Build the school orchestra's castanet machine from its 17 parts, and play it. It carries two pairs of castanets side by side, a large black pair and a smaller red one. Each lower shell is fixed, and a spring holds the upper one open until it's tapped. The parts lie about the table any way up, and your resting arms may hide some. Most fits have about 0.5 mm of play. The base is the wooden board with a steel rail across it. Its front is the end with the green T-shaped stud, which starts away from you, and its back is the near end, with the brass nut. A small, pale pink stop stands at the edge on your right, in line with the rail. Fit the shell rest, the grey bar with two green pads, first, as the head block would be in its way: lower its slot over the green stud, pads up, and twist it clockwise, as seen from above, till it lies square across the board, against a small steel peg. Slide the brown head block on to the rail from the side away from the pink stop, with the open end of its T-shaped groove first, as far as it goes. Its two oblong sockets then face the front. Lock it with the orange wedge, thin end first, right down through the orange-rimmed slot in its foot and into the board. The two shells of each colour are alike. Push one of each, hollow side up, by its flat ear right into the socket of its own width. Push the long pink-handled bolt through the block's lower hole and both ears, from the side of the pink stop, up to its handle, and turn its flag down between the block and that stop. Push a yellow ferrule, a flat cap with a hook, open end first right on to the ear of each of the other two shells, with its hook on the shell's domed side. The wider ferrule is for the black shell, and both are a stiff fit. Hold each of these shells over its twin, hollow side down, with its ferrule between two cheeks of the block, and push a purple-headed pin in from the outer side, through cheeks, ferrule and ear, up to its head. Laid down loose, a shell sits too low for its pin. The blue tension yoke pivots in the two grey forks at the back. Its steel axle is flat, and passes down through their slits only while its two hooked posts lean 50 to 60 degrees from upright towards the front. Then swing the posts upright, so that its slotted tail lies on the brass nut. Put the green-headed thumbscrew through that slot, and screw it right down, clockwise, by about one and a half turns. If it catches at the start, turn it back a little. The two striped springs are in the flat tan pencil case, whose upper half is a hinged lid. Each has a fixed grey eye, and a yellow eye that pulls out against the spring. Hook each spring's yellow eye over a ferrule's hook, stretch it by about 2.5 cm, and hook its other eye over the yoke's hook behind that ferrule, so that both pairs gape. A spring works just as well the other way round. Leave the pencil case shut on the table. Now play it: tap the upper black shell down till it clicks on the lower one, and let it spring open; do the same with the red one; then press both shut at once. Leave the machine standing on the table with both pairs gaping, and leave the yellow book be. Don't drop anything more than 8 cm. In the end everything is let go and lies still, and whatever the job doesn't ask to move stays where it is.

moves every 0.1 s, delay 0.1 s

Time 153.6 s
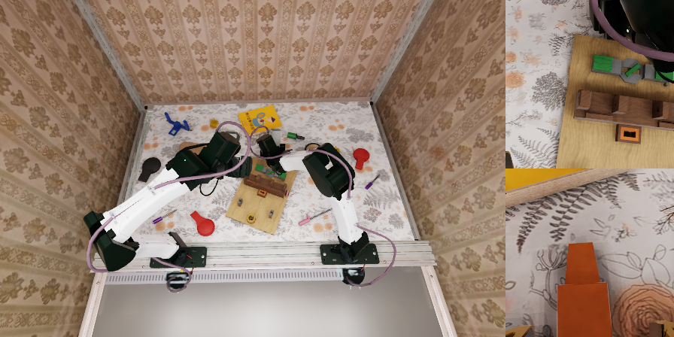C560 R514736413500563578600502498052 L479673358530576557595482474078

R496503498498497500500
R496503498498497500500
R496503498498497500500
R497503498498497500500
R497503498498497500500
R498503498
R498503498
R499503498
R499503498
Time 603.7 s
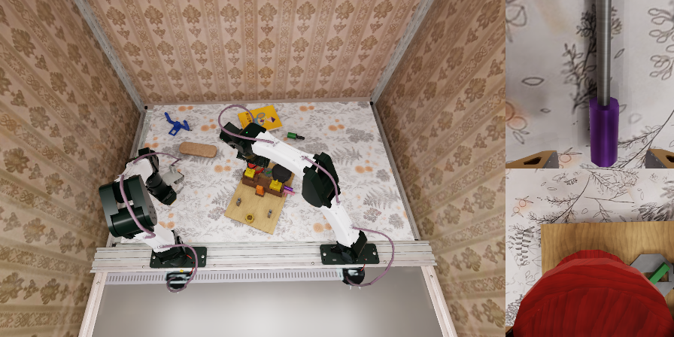C560 R496709381512592537593502463067 L406730351504600495581494441038

L498482488509504477500
L499482491514505477500
L500481492517505478500
L501482493521505480500
L502482492522504481500
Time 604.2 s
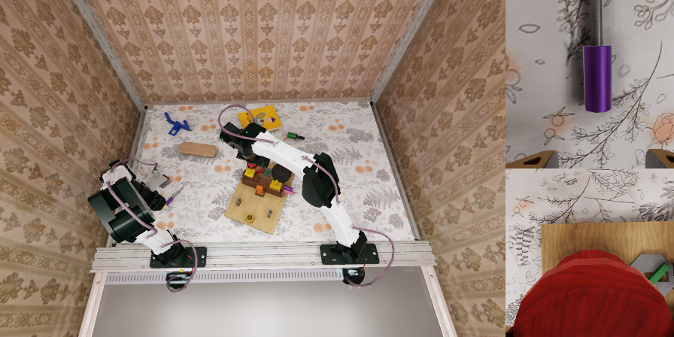C560 R496709381512592537593502463067 L401727345529596506579480441038

L504484491524503484500
L506485491525502485500
L509486495520502490500
L507485497520502492500
L506485498520501494500
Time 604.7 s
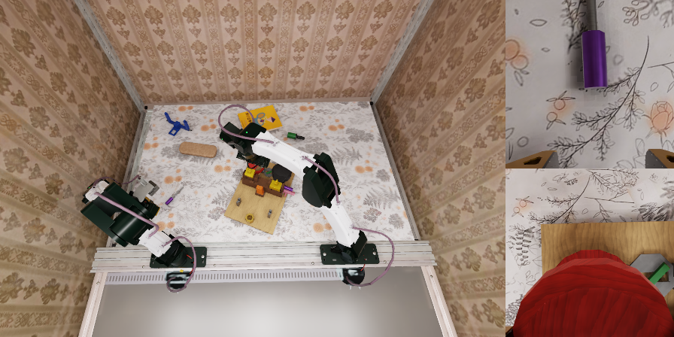C560 R496709381512592537593502463067 L398725341543586529577483438038

L504486496519499494500
L503486496519498496500
L503486497520498497500
L503486499517498498500
L503487500515498498500
